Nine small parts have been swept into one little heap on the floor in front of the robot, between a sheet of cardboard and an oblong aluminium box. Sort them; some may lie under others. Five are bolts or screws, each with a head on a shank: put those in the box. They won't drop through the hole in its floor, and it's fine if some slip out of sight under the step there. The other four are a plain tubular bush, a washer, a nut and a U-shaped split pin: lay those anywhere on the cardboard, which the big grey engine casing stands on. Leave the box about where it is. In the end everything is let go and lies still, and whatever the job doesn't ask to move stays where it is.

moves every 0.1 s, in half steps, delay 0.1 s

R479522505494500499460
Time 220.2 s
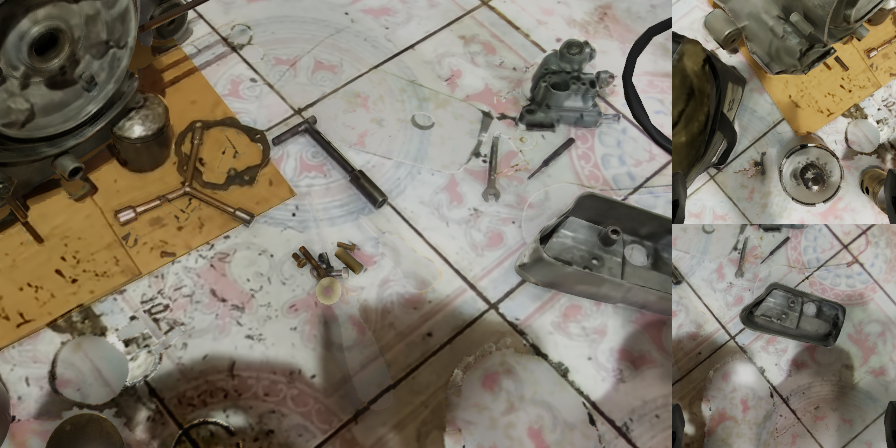C558 R577601326498588548600500504098 L417605320501590543600497503098

R458542510486500500460
R462538509488502500462
R466542511488506498479
R460548512490506497491
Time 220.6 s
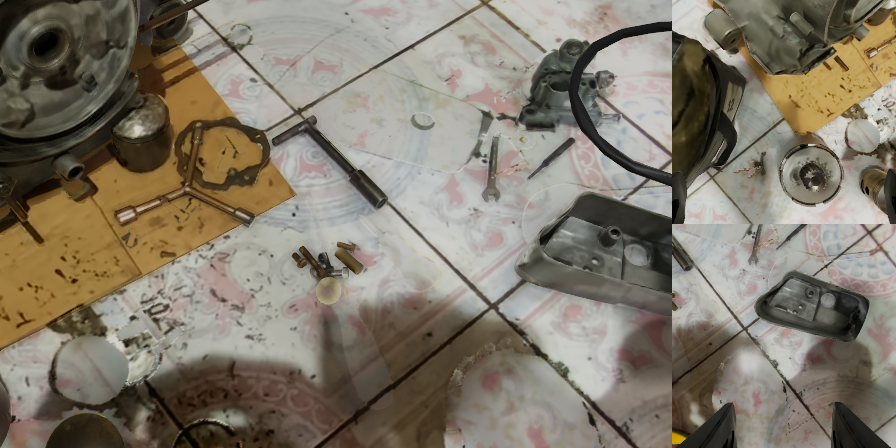C558 R571606326496591542600501507043 L417605320501590543600497503098

R447560515486506496500
R462548511488508496500
R464546513490508497500
R460548514492508497500
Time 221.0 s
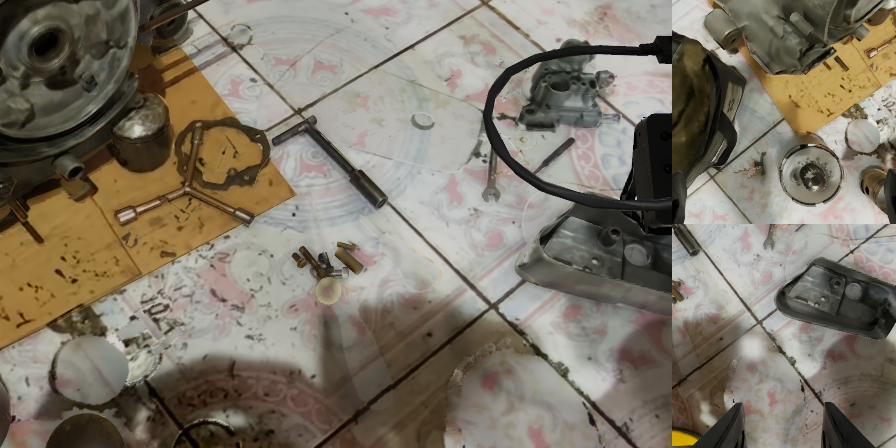C558 R562615328496593535600501507039 L417605320501590543600497503098

R447558515488506496500
R462548511488508496500
R462548513490508497500
R456550514492506497500
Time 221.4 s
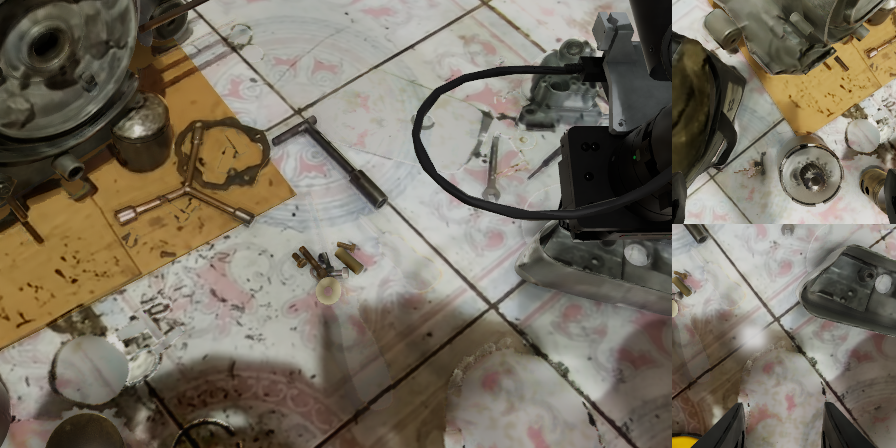C558 R554623330497596529600501507039 L417605320501590543600497503098

R445560514488504496500
R460548510490506497500
R460548510490506497500
R456550512490506497500
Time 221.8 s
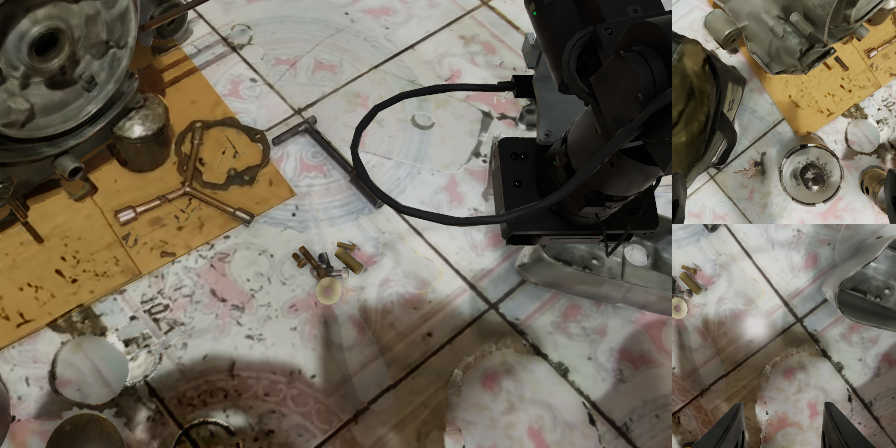C558 R546631332497597523600501507039 L417605320501590543600497503098

R445560514488504496500
R458550510490504497500
R458548510492504497500
R452550513492504499500
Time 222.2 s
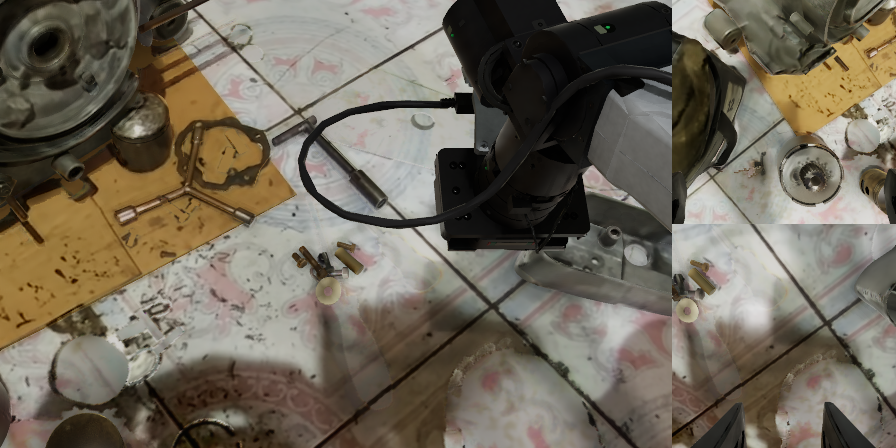C558 R538640334498599517600501506039 L417605320501590543600497503098

R441560514488504498500
R454546512490504499500
R447538517494502501500
R438532525497502504500
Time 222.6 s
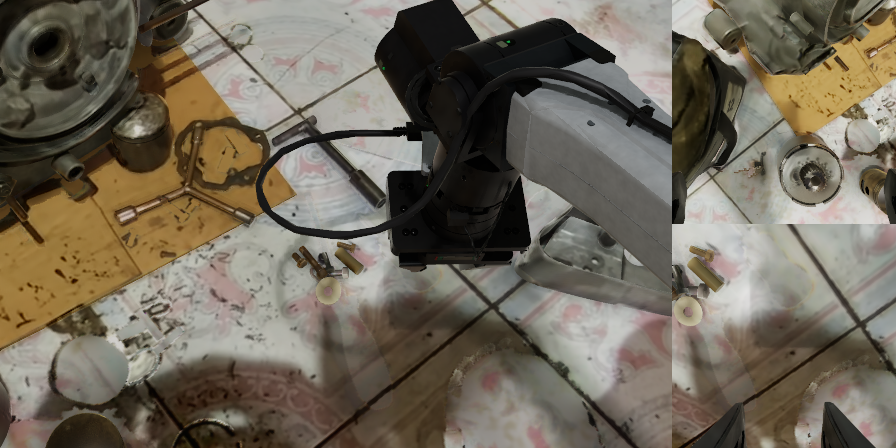C558 R531651334502600508600498505039 L417605320501590543600497503098

R429540528495502503500
R441534520495502503500
R447528519495502505500
R450518521499502506500
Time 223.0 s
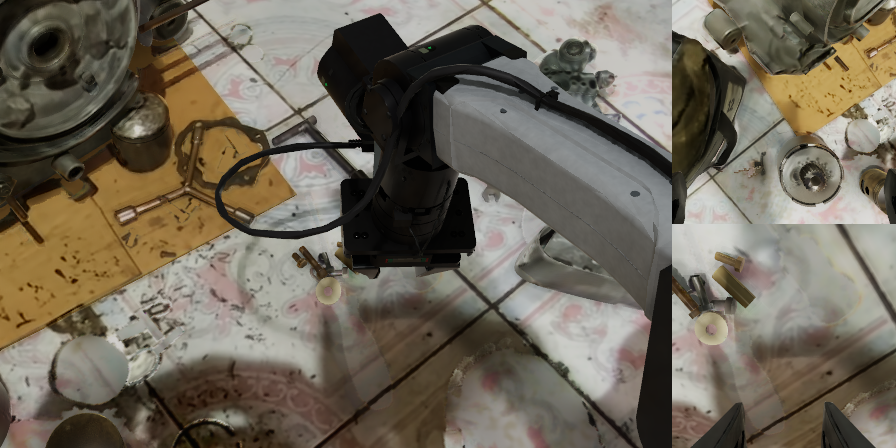C558 R523659336502600503600497505039 L417605320501590543600497503098

R452518521499502506500
R457516516499500504500
R462512515499500504500
R465508515
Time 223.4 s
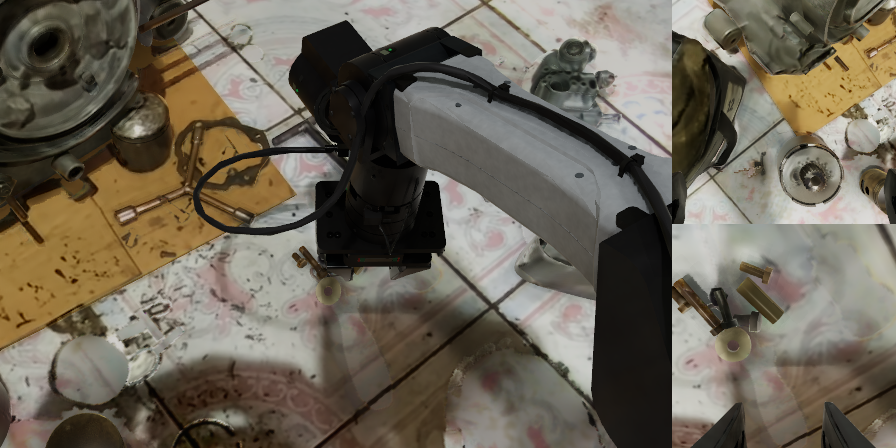C558 R519663338502600499600498505039 L417605320501590543600497503098

R468506514
R470506514501500504500
R470506514
R470506514499500504500
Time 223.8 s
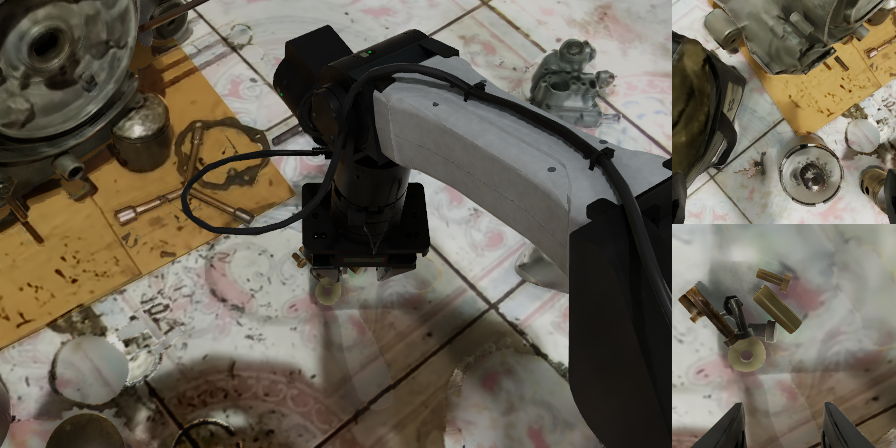C558 R516665338502600498600498505039 L417605320501590543600497503098

R472502512
R478498511
R483496508
R485494508
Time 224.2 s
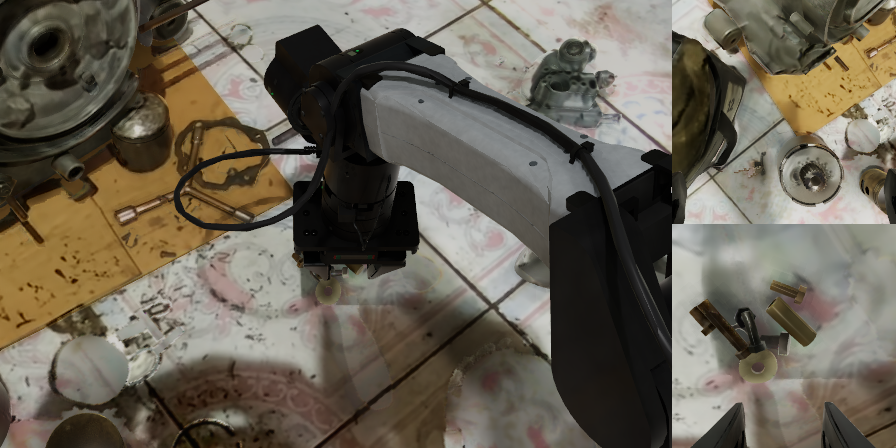C558 R514666339502600498600498505039 L417605320501590543600497503098

R485494506
R485494506
R487496504
R492500503
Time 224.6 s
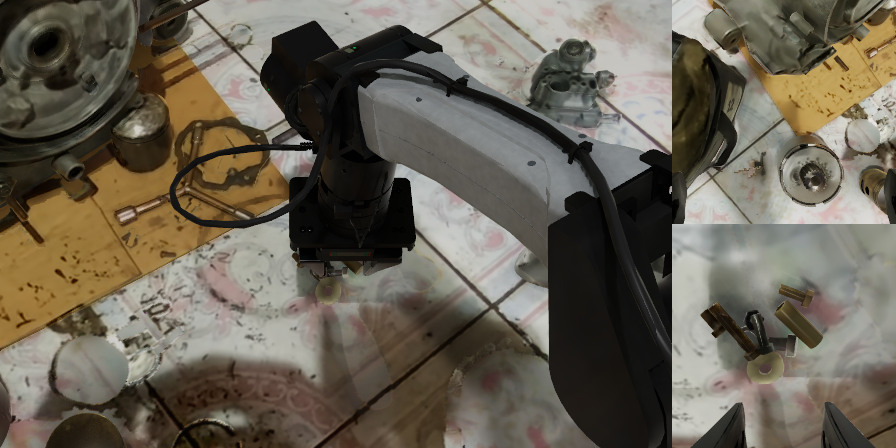C558 R513666340501600499600499505039 L417605320501590543600497503098

R496502501
R500500500
hold
hold
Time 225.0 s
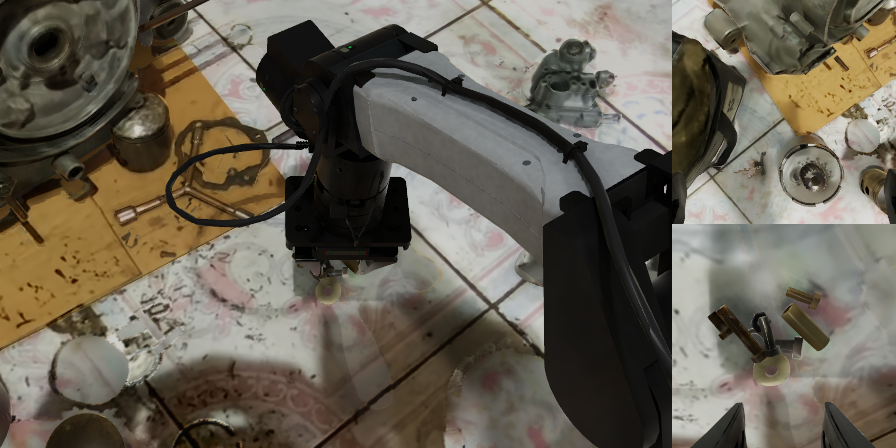C558 R512666340500600499600500505039 L417605320501590543600497503098

R495518495
R489534490
R490546482
R502546474495500495500
R509534477495502495500
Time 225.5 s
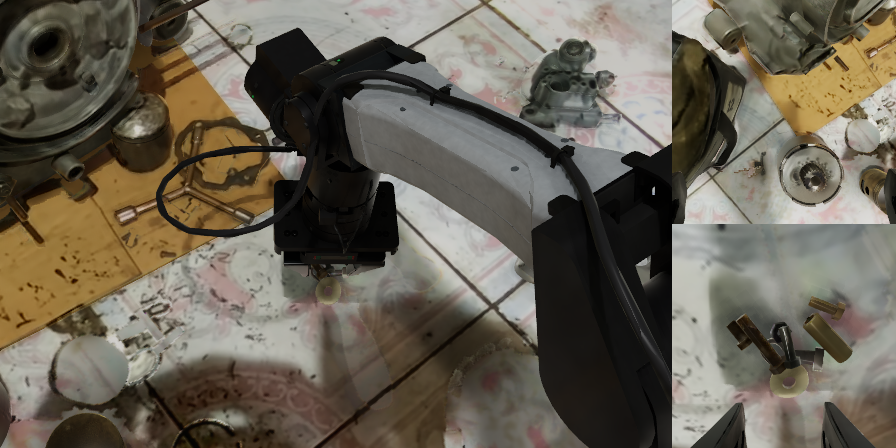C558 R510669340499600501600501505039 L417605320501590543600497503098

R510522485497502495500
R512516488
R510516487
R510516487
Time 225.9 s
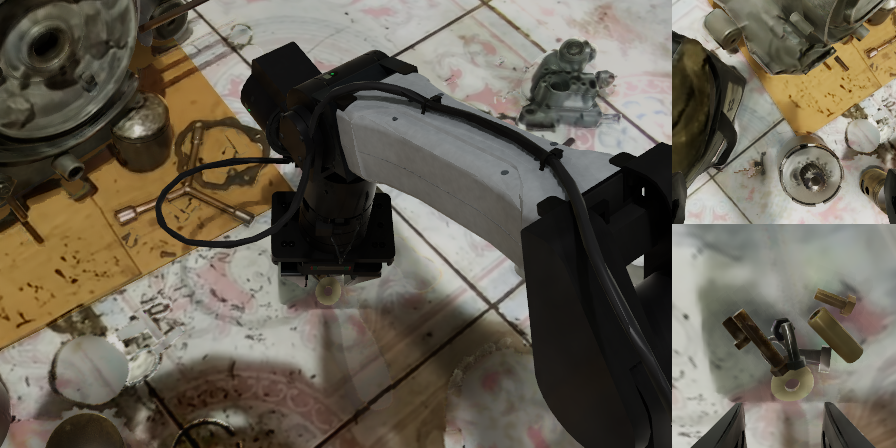C558 R509670339499600500600501505039 L417605320501590543600497503098

R512516488
R509520491
R507522497
R506518499
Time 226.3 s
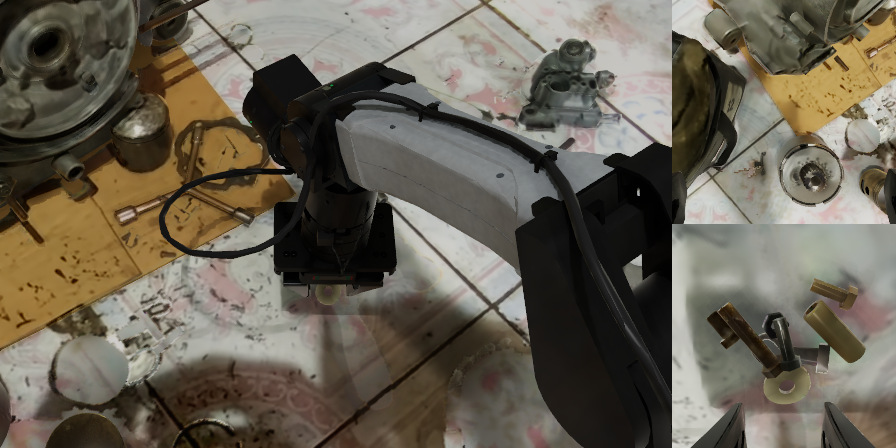C558 R510673338500600499600500505039 L417605320501590543600497503098

R507520497
R505522497
R504524499
R504518499
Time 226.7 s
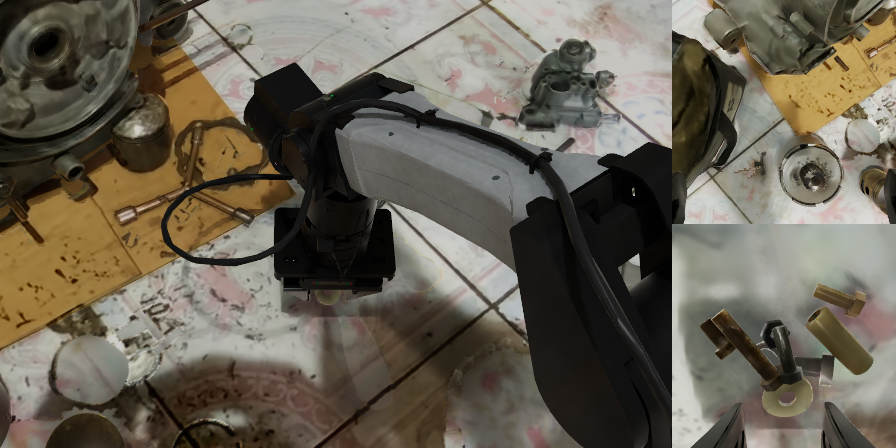C558 R510675338499600499600501505039 L417605320501590543600497503098

R507518497
R506518499
R504516499
R504512499
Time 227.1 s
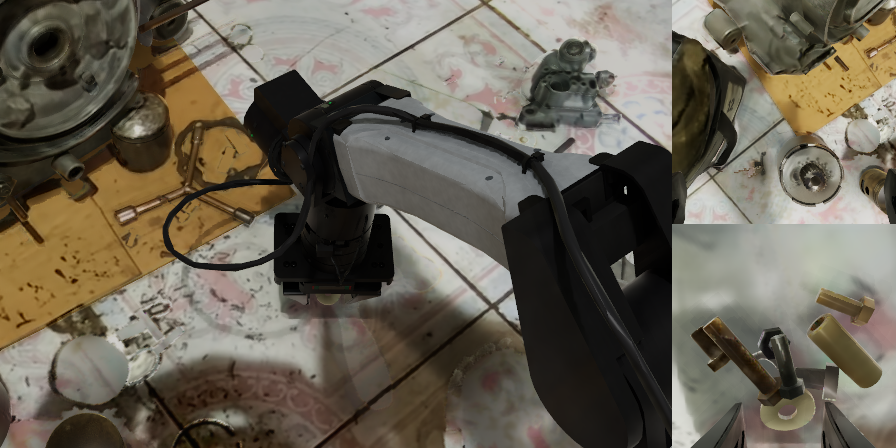C558 R510677338499600499600501505039 L417605320501590543600497503098

R504512499
R504514499
R504512499
R506512499
R504512499
R504512499
R506512499498500498495
R506512499498500498495
R504512499498500498494
R503512496498500500494
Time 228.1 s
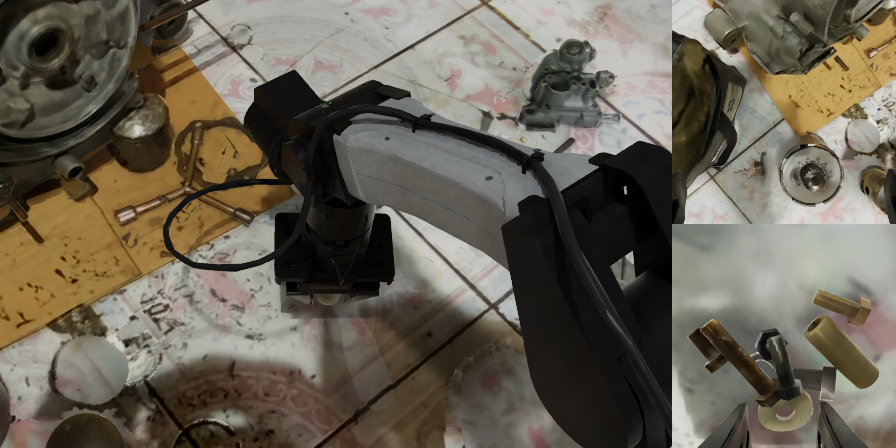C558 R510677338500600500600500504033 L417605320501590543600497503098

R505512497496500499494
R505512497496500499494
R503512496496500499494
R503512496496500499494
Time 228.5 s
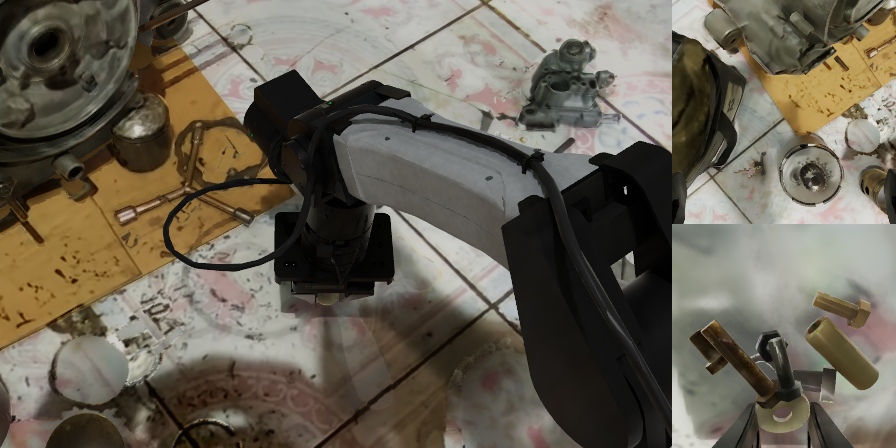C558 R510677338500600500600500504025 L417605320501590543600497503098

R505512497496500499494
R505512497496500499495
R505512497496500497495
R505512497496500497507
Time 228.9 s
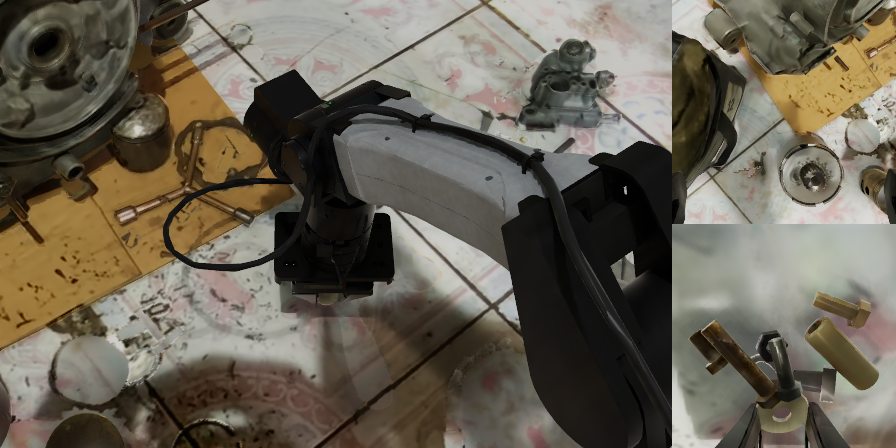C558 R510677338500600500600500504024 L417605320501590543600497503098

R505512497
R505512497
R505512497
R505512497
R505512497
R505512497
R503512496
R503506496498500500500
R500498498
R501498496
R501496494
R498484498500500502500
R496472499502500502500
R488444500
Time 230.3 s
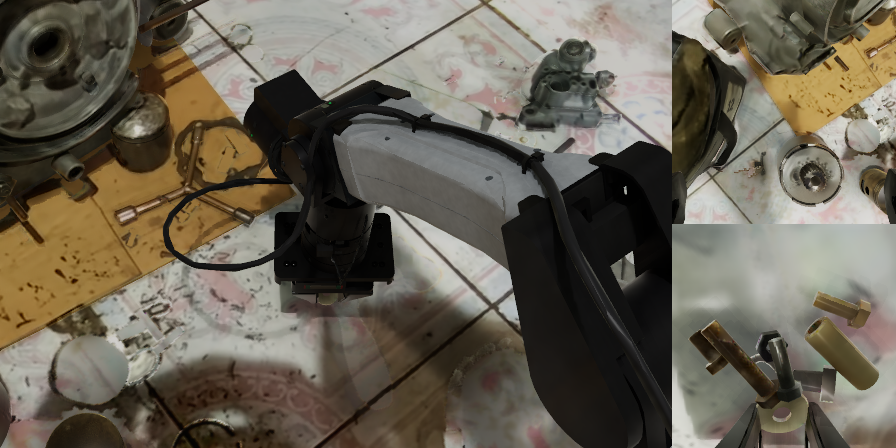C558 R510677338500600500600500504024 L417605320501590543600497503098

R480416501500500500500
R441414520511500510500
R410430534520500519500
R404454525517500521500
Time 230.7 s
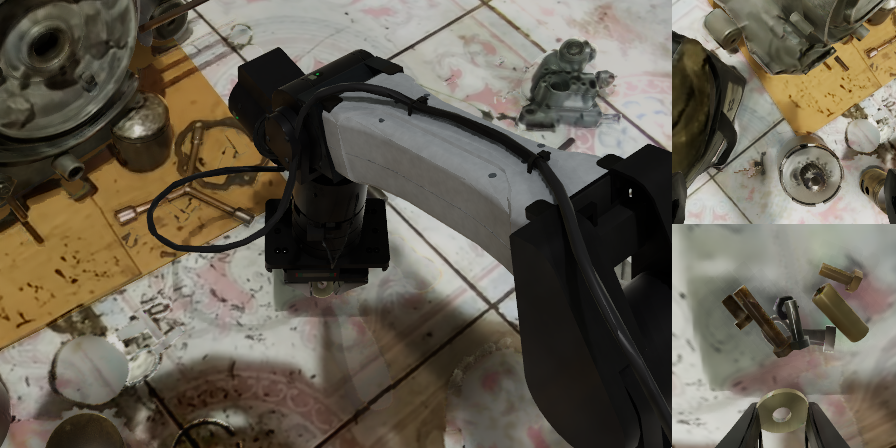C558 R507669337501600499600499505024 L417605320501590543600497503098

R433472517512502514500
R432480521512502514500
R424480525514504516500
R407480531517502521500
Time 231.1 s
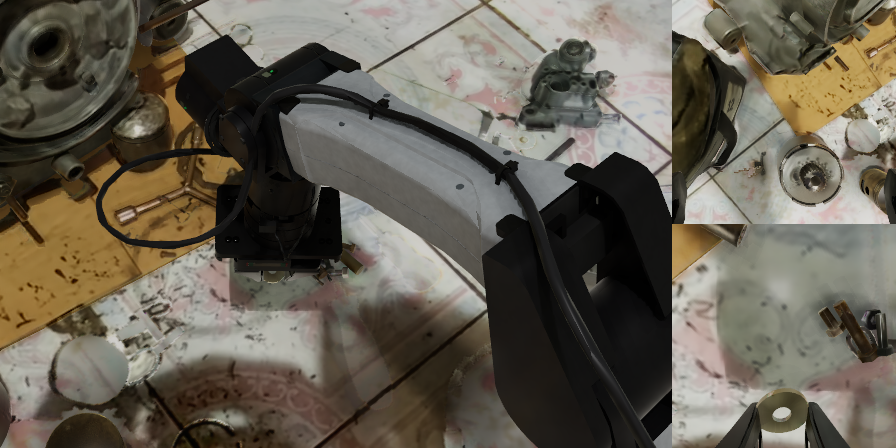C558 R496667339494600504600505506024 L417605320501590543600497503098

R424480521514502516500
R426480522512502516500
R417478527514502518500
R405478529517502521500
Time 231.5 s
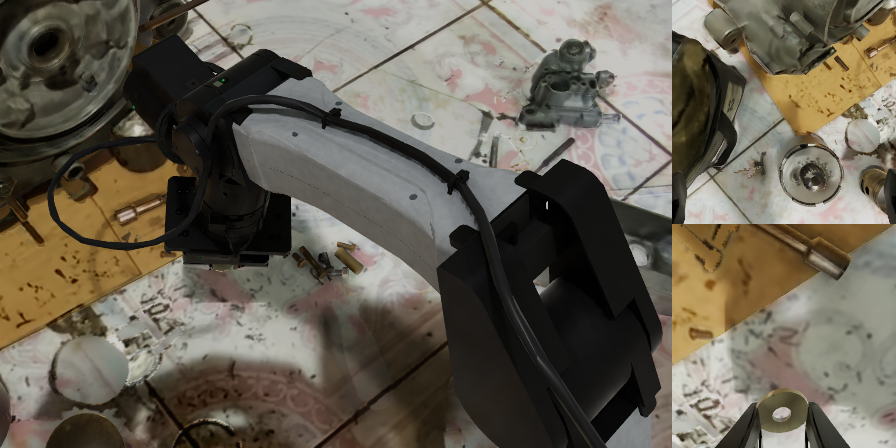C558 R484667342488599510599512506024 L417605320501590543600497503098

R424478519514502516500
R437488517508502511500
R445496520507504507500
R449502521505504505500
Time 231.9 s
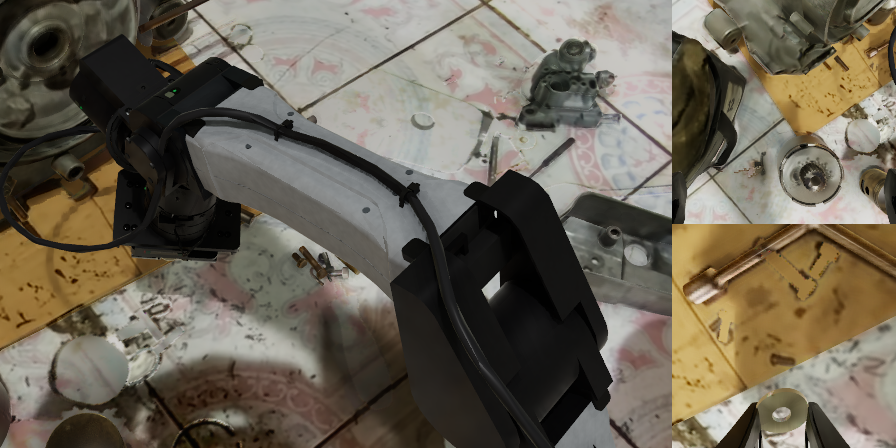C558 R472668345481597515598518507024 L417605320501590543600497503098

R458502514
R464496513506502503500
R470488514505502505500
R476486515506502503500
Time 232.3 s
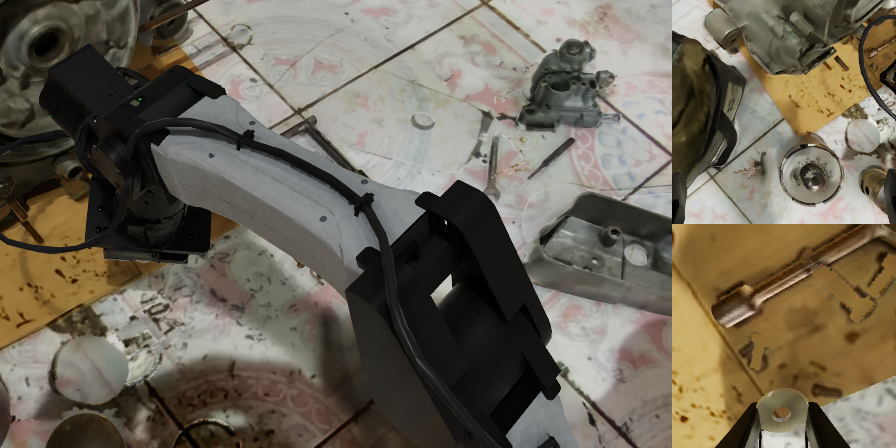C558 R466673346481597514598518506024 L417605320501590543600497503098

R482488512506500503500
R488492510506500503500
R491494509506500503500
R491494509506500503500
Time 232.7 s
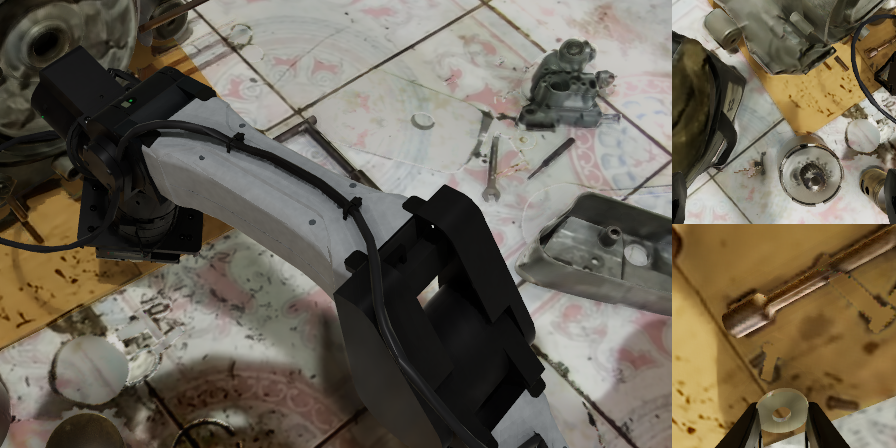C558 R464674346480597514598519506024 L417605320501590543600497503098

R495498505
R497500504
R500502502
R500502500502500498514
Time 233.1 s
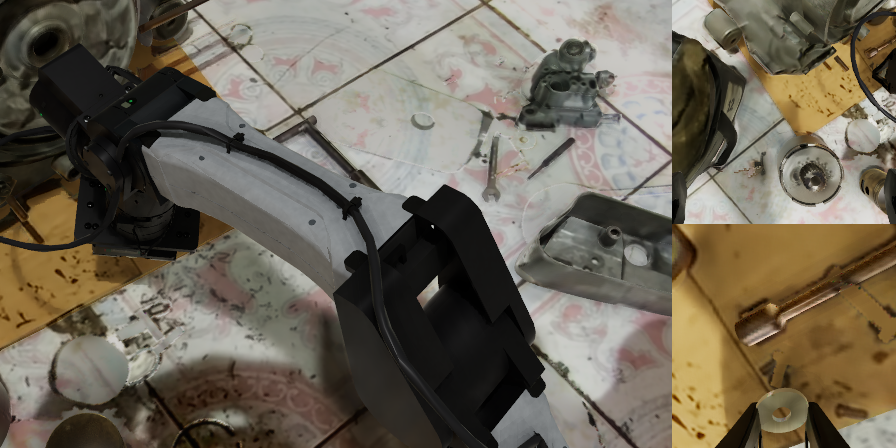C558 R463673347479597516598520506024 L417605320501590543600497503098

R500500500502500498509
hold
hold
hold
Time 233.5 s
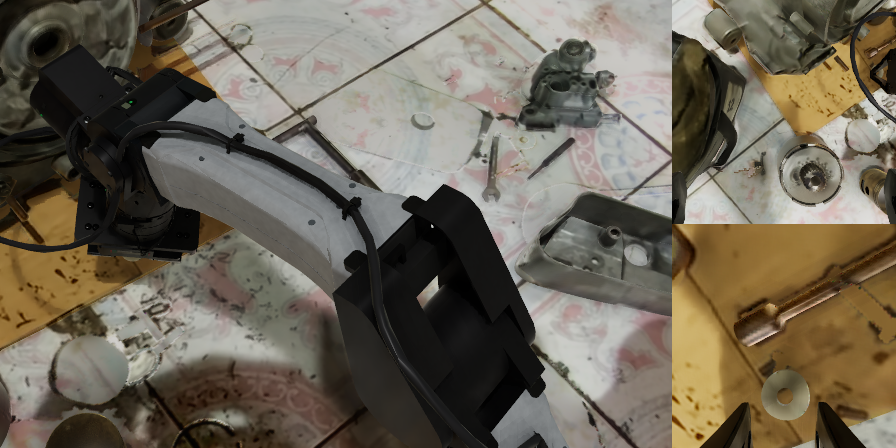C558 R463674347479597516598520506033 L417605320501590543600497503098

hold
hold
hold
hold
hold
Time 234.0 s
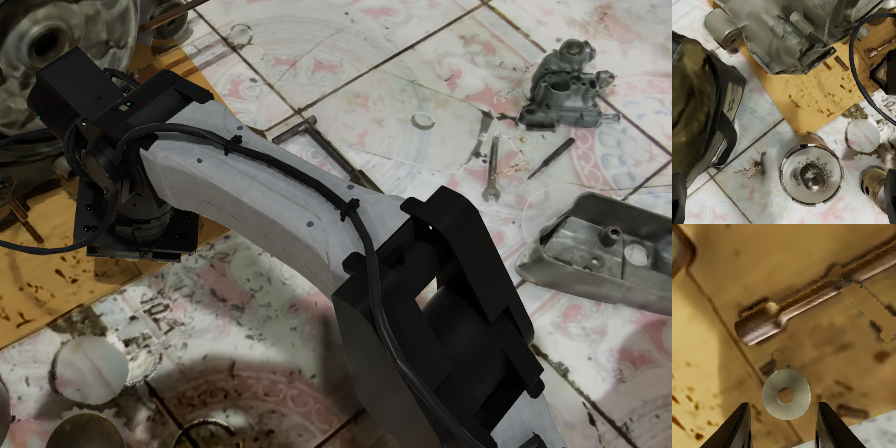C558 R463674347480597516598520507033 L417605320501590543600497503098

hold
R505470507504500503500
R510444514505500507500
R538440516502508502500
R566438516498514500500
R586432520496520499500
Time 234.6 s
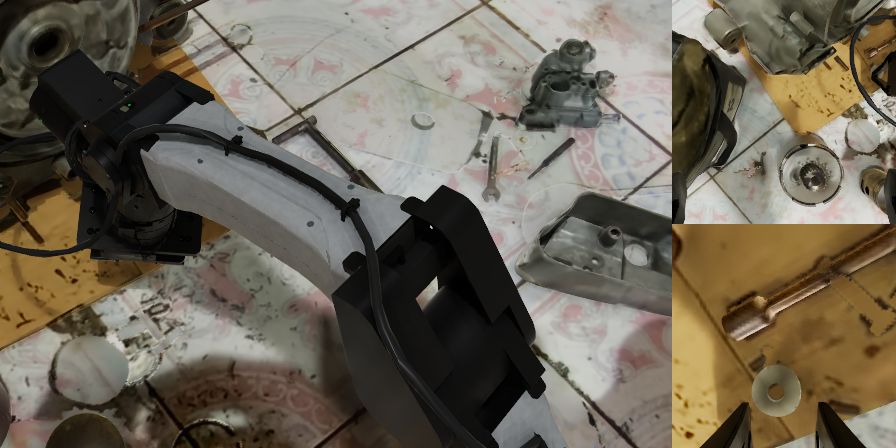C558 R466674346482597515598517506033 L417605320501590543600497503098

R569426528499518504500
R563432525499518504500
R563446515498516502500
R573454510496518499500
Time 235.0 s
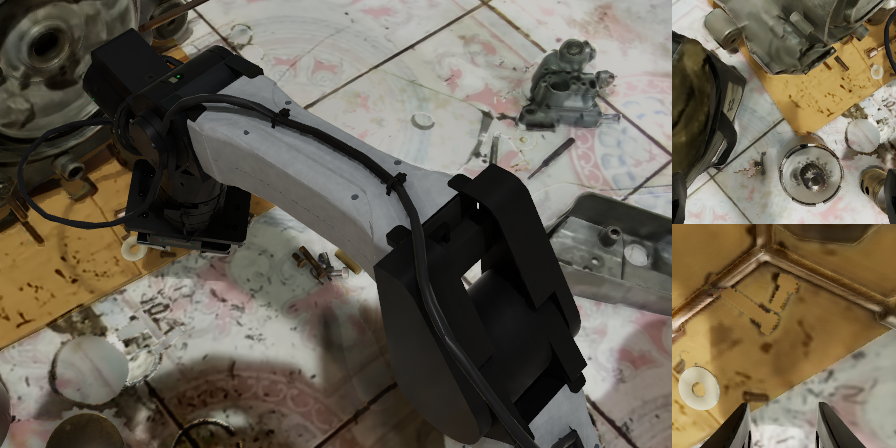C558 R477672348488599512599513497033 L417605320501590543600497503098

R579454515496520499500
R587452516496522499500
R589452517496522499500
R589454515496522499500
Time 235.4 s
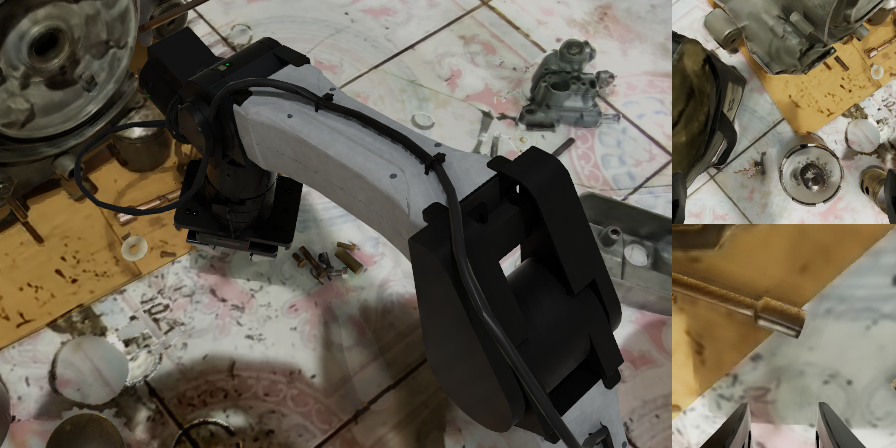C558 R490673348494600506599506487033 L417605320501590543600497503098

R571454514498518502500
R563454513498516502500
R555454512500514502500
R549456511502514502500
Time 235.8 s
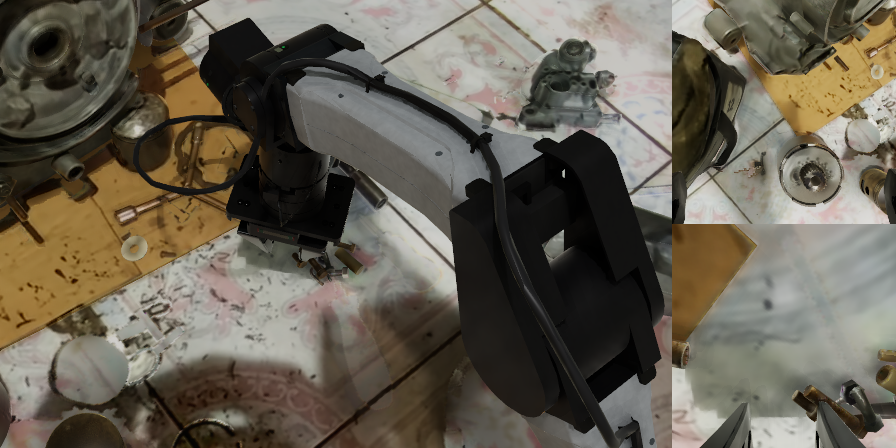C558 R501674349499600501598501478033 L417605320501590543600497503098

R543454512502512502500
R537454511504510503500
R533454513505510505500
R531456512505508505500
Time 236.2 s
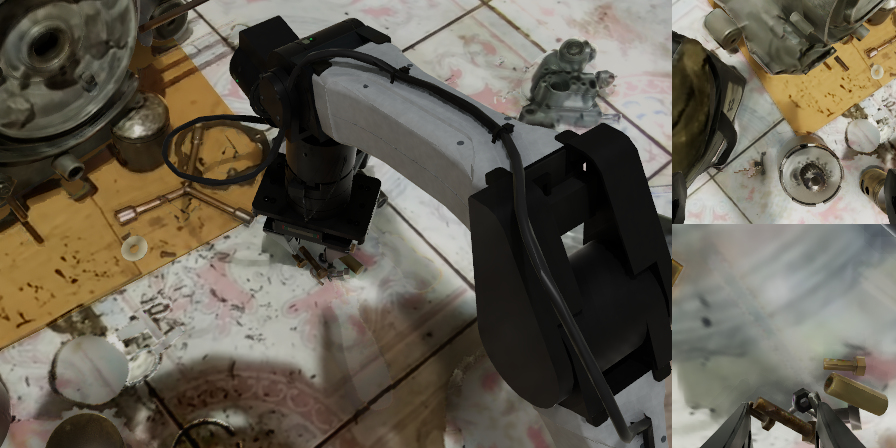C558 R507674349501600498596498473033 L417605320501590543600497503098

R529456512505508505500
R527456512505508505500
R527456512506508503500
R523454511506506503500
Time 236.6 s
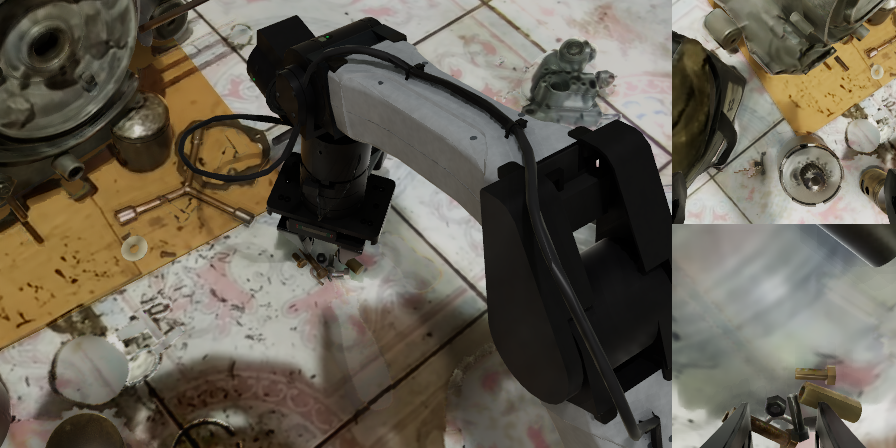C558 R510674349502600496596497471033 L417605320501590543600497503098

R517454510505506505500
R512454512507504505500
R510454514507504505500
R510454514507504505500
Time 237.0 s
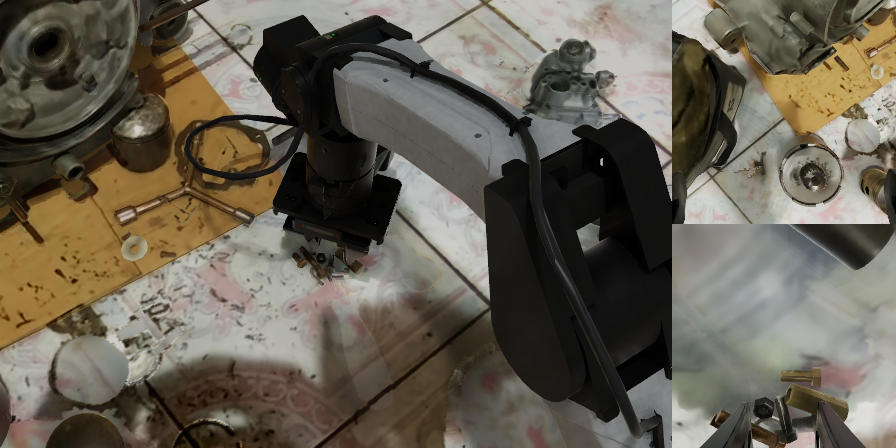C558 R512674349503600495595496470033 L417605320501590543600497503098

R510454514509504507500
R506458515509504507500
R503470508505502505500
R500492502
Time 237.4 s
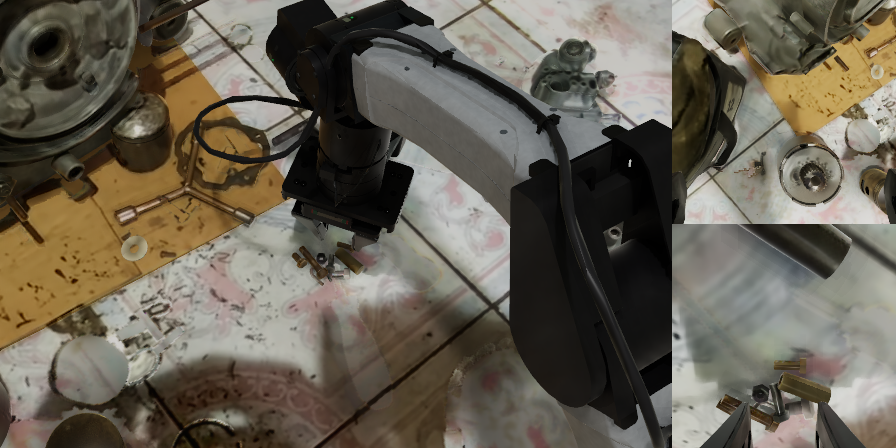C558 R513669350500600499595499468033 L417605320501590543600497503098

R496504499
R496504499
R498504500
R496504499
R496504499
R496504499
R498504500
R498504500
R498504500
R498504502
hold
R500504500
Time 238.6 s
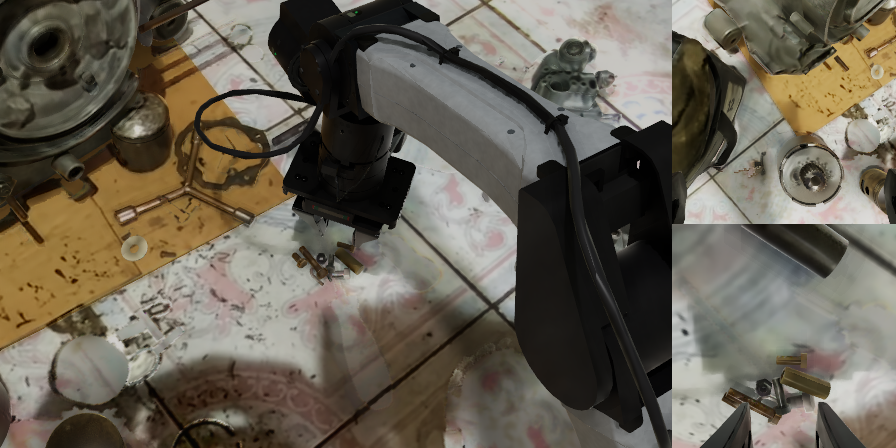C558 R513668350499600499595500468033 L417605320501590543600497503098

R500506498
R500506498
R500506498
R500506498
R500506498
R508520503
R513532506
R518534505
